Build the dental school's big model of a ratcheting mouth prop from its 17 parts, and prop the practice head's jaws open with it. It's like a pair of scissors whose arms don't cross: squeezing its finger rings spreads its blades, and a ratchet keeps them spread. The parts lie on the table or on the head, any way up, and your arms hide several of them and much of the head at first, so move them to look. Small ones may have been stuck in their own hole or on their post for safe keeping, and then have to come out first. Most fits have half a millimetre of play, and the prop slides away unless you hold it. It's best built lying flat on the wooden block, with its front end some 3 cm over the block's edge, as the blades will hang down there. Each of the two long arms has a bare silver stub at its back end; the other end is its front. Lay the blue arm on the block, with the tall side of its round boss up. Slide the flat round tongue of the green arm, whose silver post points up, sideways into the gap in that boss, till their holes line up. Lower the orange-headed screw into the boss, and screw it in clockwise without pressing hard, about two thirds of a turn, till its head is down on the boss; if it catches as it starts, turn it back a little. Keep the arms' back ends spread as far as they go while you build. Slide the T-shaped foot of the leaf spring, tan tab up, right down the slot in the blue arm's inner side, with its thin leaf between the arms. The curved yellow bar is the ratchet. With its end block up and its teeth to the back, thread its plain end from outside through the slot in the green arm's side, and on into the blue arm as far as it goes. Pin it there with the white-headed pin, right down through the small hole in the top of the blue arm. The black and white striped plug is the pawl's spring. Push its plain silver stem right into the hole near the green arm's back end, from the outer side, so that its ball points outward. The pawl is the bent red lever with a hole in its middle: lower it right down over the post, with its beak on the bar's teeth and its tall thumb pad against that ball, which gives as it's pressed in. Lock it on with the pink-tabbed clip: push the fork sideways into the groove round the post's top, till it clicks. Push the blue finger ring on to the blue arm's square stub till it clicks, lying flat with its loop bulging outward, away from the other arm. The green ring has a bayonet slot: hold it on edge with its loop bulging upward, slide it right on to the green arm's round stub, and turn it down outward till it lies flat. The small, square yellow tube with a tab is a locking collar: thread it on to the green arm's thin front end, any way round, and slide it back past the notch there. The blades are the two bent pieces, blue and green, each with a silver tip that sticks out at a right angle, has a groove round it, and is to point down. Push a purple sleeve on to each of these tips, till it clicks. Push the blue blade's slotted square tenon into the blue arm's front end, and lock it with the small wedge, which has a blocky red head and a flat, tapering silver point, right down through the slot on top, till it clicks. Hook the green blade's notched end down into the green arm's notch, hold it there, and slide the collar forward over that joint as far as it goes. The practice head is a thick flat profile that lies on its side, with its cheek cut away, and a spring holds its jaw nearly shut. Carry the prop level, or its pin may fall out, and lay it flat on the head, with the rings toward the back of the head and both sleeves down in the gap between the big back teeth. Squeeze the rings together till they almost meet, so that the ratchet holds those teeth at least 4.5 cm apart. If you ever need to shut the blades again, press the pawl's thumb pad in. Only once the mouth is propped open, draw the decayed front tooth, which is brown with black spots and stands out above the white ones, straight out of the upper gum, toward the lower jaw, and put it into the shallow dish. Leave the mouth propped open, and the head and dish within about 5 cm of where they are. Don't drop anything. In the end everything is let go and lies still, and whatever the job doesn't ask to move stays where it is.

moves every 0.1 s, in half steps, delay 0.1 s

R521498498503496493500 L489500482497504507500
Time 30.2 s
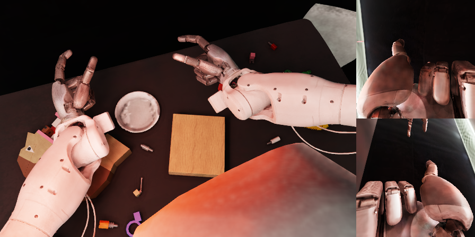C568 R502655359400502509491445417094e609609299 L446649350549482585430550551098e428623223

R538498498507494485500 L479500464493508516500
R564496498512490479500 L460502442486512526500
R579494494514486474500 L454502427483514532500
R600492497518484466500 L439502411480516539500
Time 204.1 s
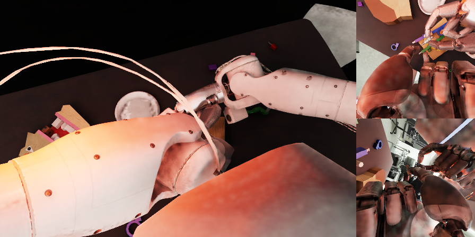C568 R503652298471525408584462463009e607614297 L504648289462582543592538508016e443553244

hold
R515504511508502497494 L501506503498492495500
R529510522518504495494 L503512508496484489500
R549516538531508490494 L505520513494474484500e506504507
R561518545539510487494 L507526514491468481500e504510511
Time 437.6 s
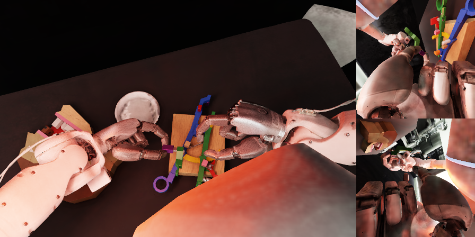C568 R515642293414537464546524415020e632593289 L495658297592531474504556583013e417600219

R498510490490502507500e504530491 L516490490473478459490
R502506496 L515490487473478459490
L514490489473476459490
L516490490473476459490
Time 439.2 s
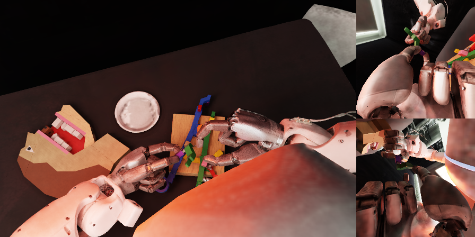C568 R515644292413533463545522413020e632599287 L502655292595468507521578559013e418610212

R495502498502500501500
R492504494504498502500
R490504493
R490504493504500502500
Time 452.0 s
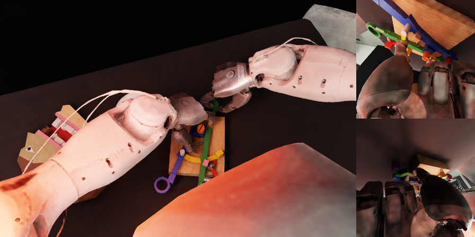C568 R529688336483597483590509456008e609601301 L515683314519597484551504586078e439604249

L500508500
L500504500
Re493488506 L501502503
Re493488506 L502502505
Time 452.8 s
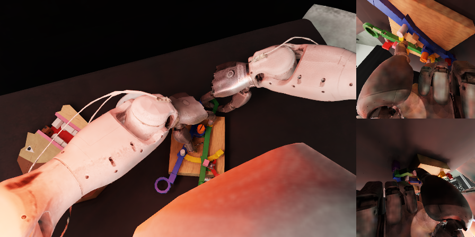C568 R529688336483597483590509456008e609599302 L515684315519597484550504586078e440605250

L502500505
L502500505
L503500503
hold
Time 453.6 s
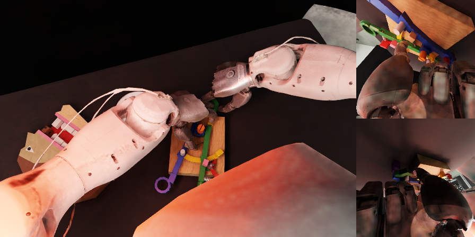C568 R529688336483597484590509456008e608598302 L516684316520597484550504586078e441605251

hold
hold
hold
hold
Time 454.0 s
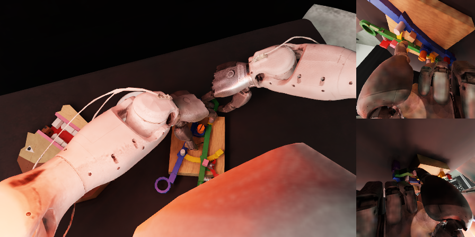C568 R529688336483597483590509456008e608598302 L516684316520597484550504586078e441605251

hold
L500500504
L501500507
L502500505500498500500
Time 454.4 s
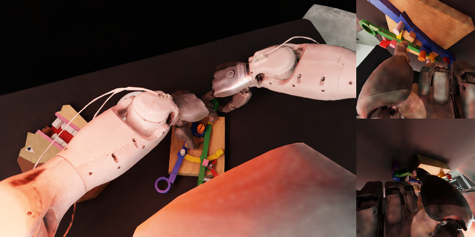C568 R529688336483597484589509456008e608598303 L516684317520597484550504586078e442605251

L501500507
L502500510
L502500510
L501498503
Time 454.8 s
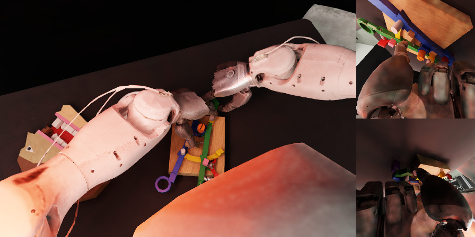C568 R529688336483597484589509456008e608598303 L516684318520597484550504587078e443605252

L501498503
L499500502
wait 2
L501500503
L502500505
L503500508
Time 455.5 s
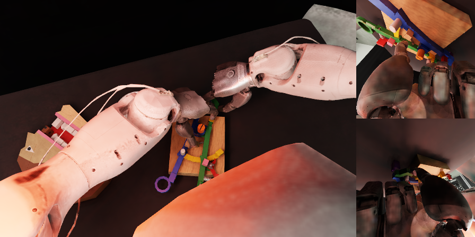C568 R529688336483597484590509456008e608598303 L516684319520597484550504587078e443606253

L501500507
L501500507
L503500508
L503500508
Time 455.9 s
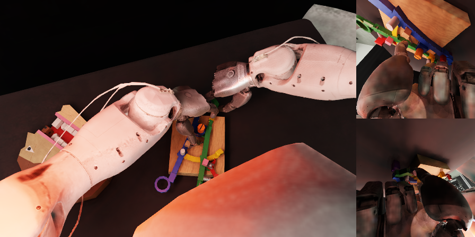C568 R529688336483597484590509456008e608598303 L517684320520597484550504587078e444606253

L502500505
L501500507
L503500508
L503498508
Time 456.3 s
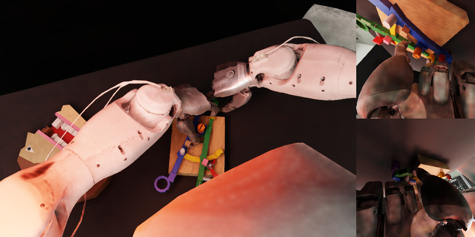C568 R529688336483597484590509456008e608598303 L517684321520597484550504587078e445606254

L501498507
L500500504
hold
hold
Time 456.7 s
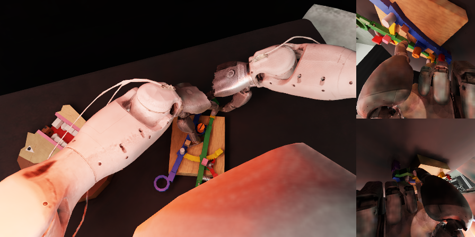C568 R529688336483597484589509456008e608598303 L517683322519597484550504586079e445605254

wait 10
L496488498502502501500
L494478495502504501500
L495486496
L496484498
L497476501
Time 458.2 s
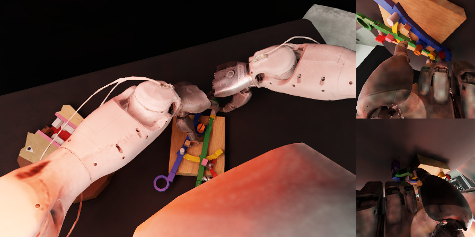C568 R529688336483597484590509456008e608598303 L517679321519597484551504586079e444603253

L497472503
L497482501
L497492501
hold
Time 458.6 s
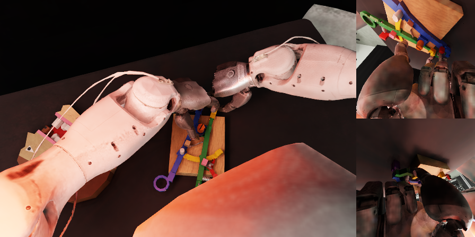C568 R529688336483597484590509456008e608598303 L516676321519597484551504586079e443602253

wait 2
R500500500501500498514
R500502500501500498511
R501502503500500500507
R501500503
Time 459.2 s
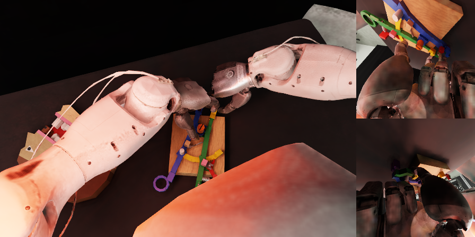C568 R529688336483597484590508457015e608598303 L516676321519597484551504586079e443602253

hold
hold
R505492509
R509482515
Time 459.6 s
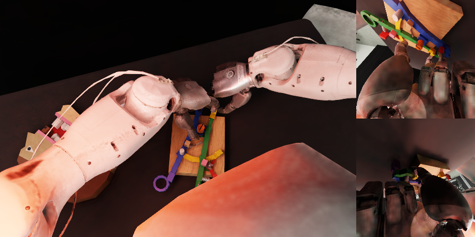C568 R529688336483597484590508457015e608598303 L516676321519597484551504586079e443602253

R508484512
R508486512
R510482516
R510482518
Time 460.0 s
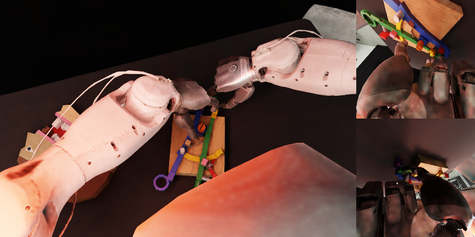C568 R531684339483597484590508457015e609597303 L516676321519597484551504586079e443602253

R505490509
hold
hold
hold
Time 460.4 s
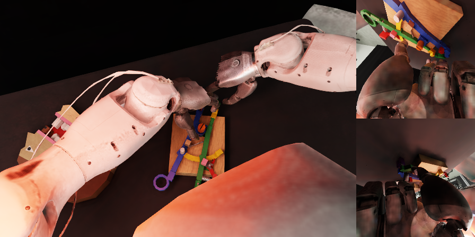C568 R532683340483597484590508457015e609596303 L516676321520597484551504586079e442603252

L500500500499496493500
L498498499496494485500
L495498496495490478500
L495496496495488473500
L495496496493488473460
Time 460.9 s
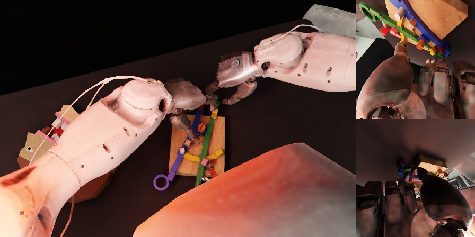C568 R532683340483597484590508457015e609596303 L516675321535592483546500589079e440605250

L495496498493486473460
L495496496495486473482
L495496496495488473500
L495496496493488473500
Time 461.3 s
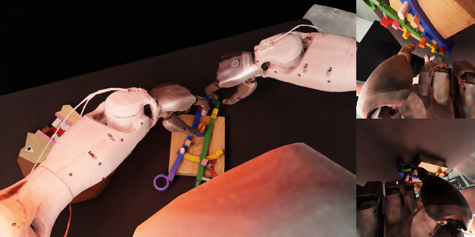C568 R532683340483597484590508457015e609596303 L515674320554582483536496593037e437611245

L495496496493486473500
L497498497496488476500
L497498497498492481500
L498498499498496490500
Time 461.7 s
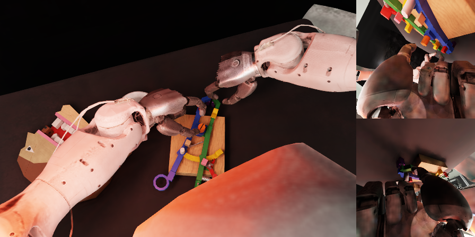C568 R532683340483597484590508457015e609596303 L514673319569570485527494596037e436615242

hold
hold
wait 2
L505512498
L510524498
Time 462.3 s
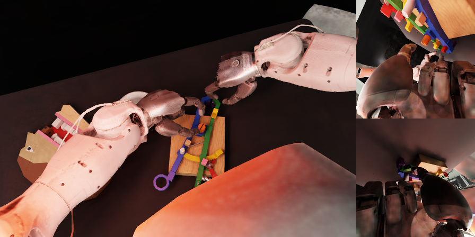C568 R532683340483597484590508457015e609596303 L515675319570569485527494596037e436617241

L508518497
L508516497
L510522498
L508518497
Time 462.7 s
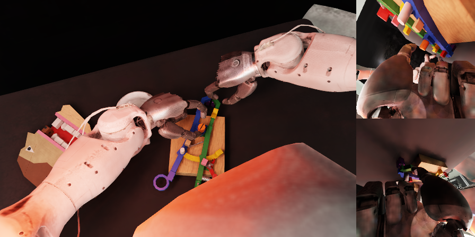C568 R532683340483597484590508457015e609596303 L516679319570569485527494596037e438618242

L507516499
L507520499
L505512498
L502504501502500501464
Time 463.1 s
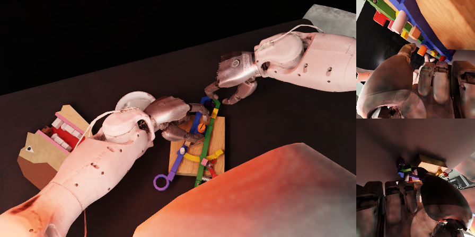C568 R532683340483597484590508457015e609596303 L518682318570569485527494596037e440620242

L499500502502500501464
L500500500500500500487
L500500500500500500487
L500500500500500500487
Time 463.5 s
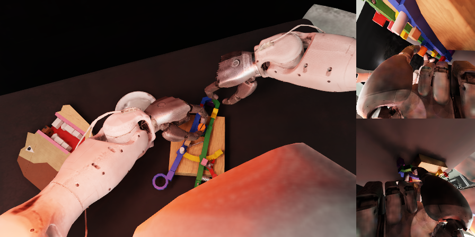C568 R532683340483597484590508457015e609596303 L518682318570570485527494596016e439620242

L500492500
L500482500
L499474502
L499472502
L499472502
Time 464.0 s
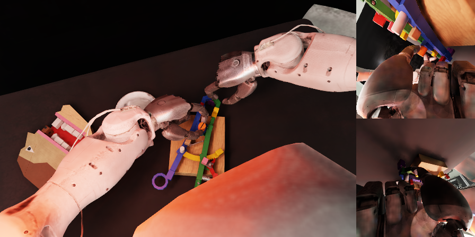C568 R531682340483597483590509457015e609596303 L518677318570570484527495596016e438618242

L499470502
L498468504
L500472504
R503504499 L500484504
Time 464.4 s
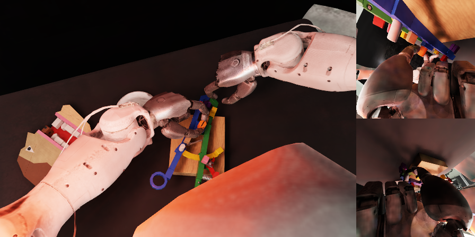C568 R531682340482597484590509457015e609596303 L517673318569570484527495596016e436616241

R503504499 L500490504
L501492503
L501492503
L503492503
L502492505
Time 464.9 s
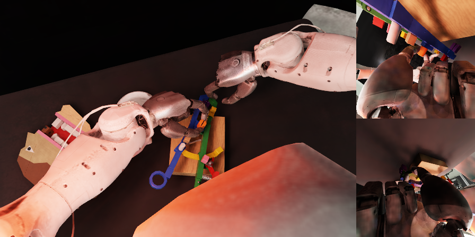C568 R531682341482597484590509456015e609596303 L517673318570570484527495596016e436616241

L501494503
L501496503
hold
hold
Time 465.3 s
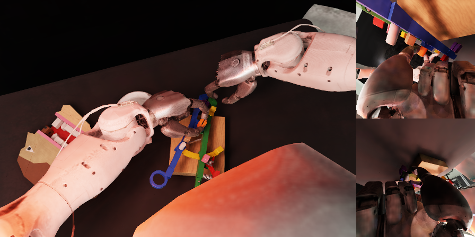C568 R532682341482597484589509456015e609595303 L517673318570570484527494596016e436616241

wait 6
R502490501
R501478503
R501478503
R500480509 L500504496
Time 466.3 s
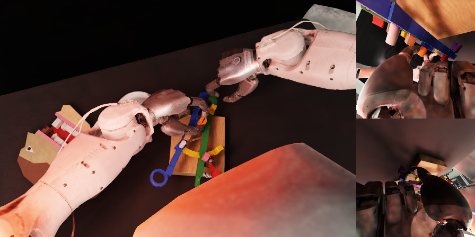C568 R532680341483597484590508457015e610594303 L517671319571569486526493596016e436616241

R501478516 L500504496
R502474519 L499506497
R503476517 L499504497
R503478517
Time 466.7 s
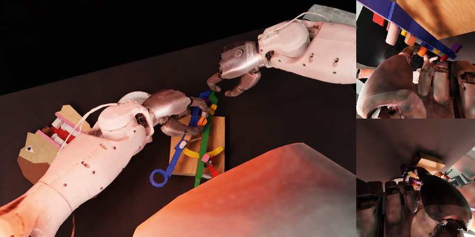C568 R533676344483597483590508457015e610592303 L518672319570569485527494596016e436616241

R503478517
R502476519e494482504
R501484512e494484504
R497492503
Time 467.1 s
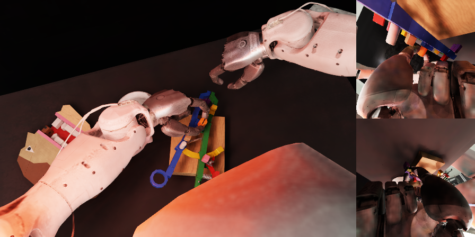C568 R534672347483597484590508456015e610591303 L518672318570570485527494596016e435616241

R496498500
R497498501
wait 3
L480500495503490499490
L463498490503480497490
L437496484504470495490
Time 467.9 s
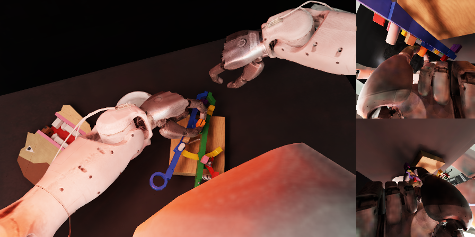C568 R534672347483597484590508456015e609590303 L514672317572569491520492598016e432616235

L423494481507462494490
L407496478507454494490
L400494474507450494490
L396494473508448493490
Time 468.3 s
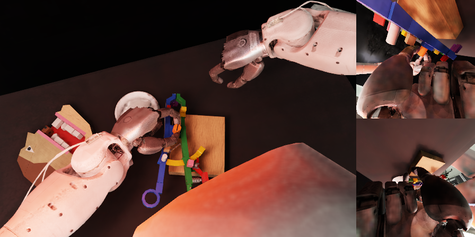C568 R534672347483597484590508456015e609590303 L496670312573566518487487598016e422614219

L396494473510448493490
L397494471509448495490
L397494471508448493490
L397494471508450493490
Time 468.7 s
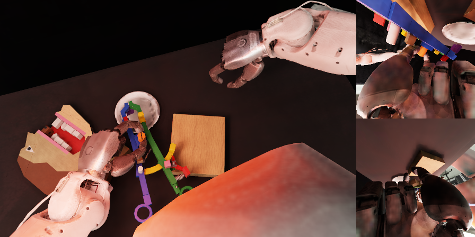C568 R534672347483597484590508456015e609590303 L471669306561559553446482582016e417611201

L399494472509450495490
L406494475509452495490
L414494476507456494490
L434498481506466496490
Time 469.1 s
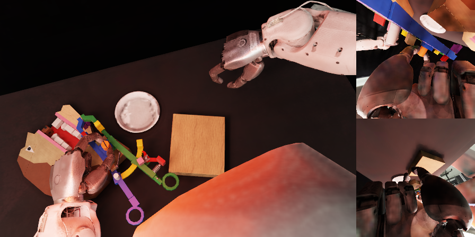C568 R534672347483597484590508456015e609590303 L452668301541554574421481558016e416609192

L450502484506474496490
L473516492503486497490e508518486
L489532495
L500520500
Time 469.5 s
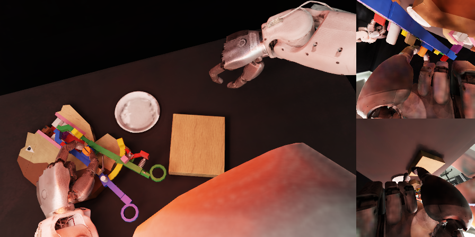C568 R534672347483597484590508456015e609590303 L446672299535552578416481550016e417611190

L500504500
hold
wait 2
L502502501
L502504501
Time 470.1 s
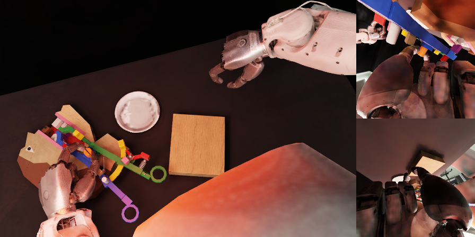C568 R534672347483597484590508456015e609590303 L446672299535552578415481550016e417612190

L502506501
L502506501
L504506500
Le507510490
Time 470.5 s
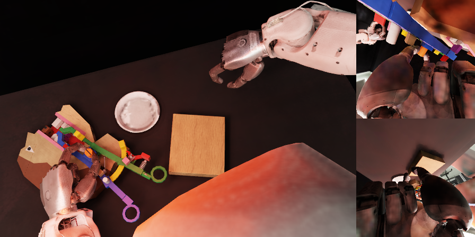C568 R534672347483597484590508456015e609590303 L447674299535552578416481550016e418614190

Le504508491
hold
hold
hold
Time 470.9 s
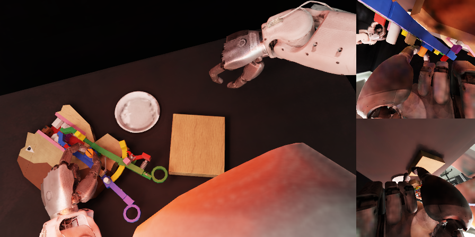C568 R534672347483597484590508456015e609590303 L447674299535552578416481550016e419615189

L500502500
L500506500
L500506500
L500506500
L500506500e508514488
L500506500e509516484
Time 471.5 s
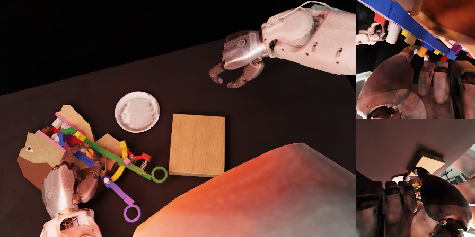C568 R534672347483597484590508456015e609590303 L447675299535551578416481550016e419616189

L501510498497502501490
L500508500
L500506500
Le506512492
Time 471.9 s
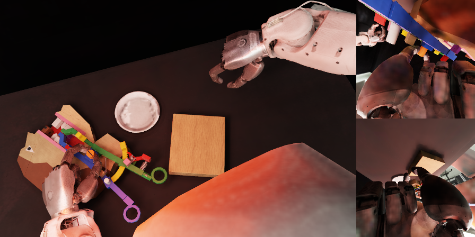C568 R534672347483597484590508456015e609590303 L447677299535552578416481551016e420618187

Le506510492
hold
hold
hold
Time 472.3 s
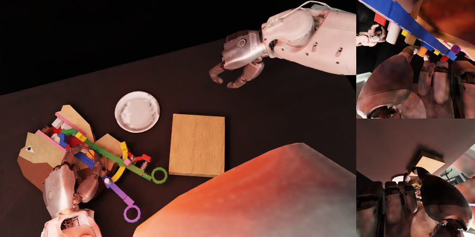C568 R534672347483597484590508456015e609590303 L447677299535552577416481551016e421619186

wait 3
L500502500
L500506500
L500508500
L500506500
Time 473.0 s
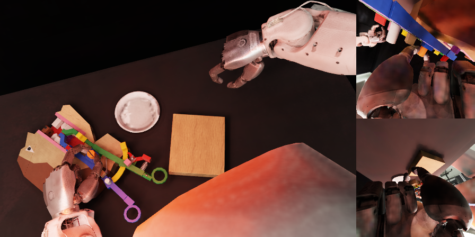C568 R534672347483597484590508456015e609590303 L447678299535552577416481551016e421620186

L500506500e512516488
L500508500e514520484
L503512497
L502506501
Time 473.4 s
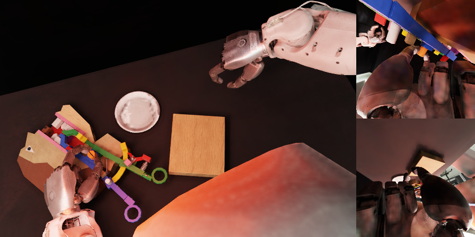C568 R534672347483597484590508456015e609590303 L447679299535552578416481551016e423622185

L500506500
L500508500
L500508500499500497490e512516488
L500506500e516518485
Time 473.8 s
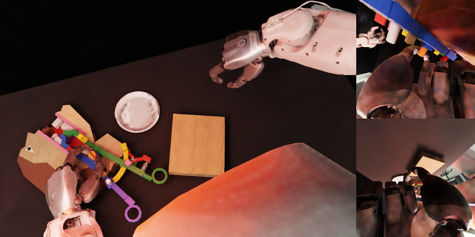C568 R534672347483597484590508456015e609590303 L447680299536552578416482551016e424623185

L502506496
L503502499
hold
hold
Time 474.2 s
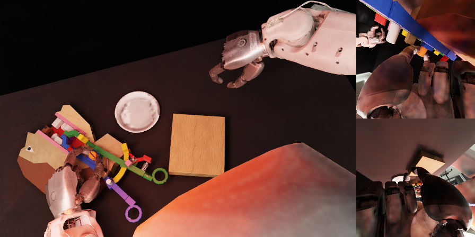C568 R534672347483597484590508456015e609590303 L447681299536552577416482551016e425625183

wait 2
L500502500500500500519
L500502500500500500519
L500500500500500500516
hold
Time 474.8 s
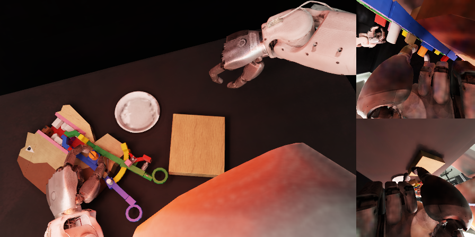C568 R534672347483597484590508456015e609590303 L447681299536552577416482551030e425625183

hold
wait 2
L496490494
L494480489
L493484490
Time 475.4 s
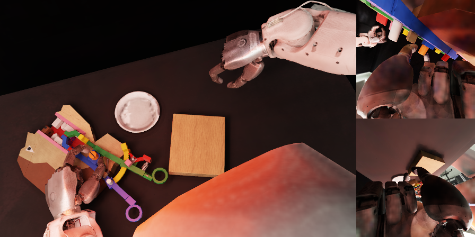C568 R534672347483597484590508456015e609590303 L447678298536552577416482551030e424623182

L495482491
L494478489e498488479
L493480490e502492477
L499492493
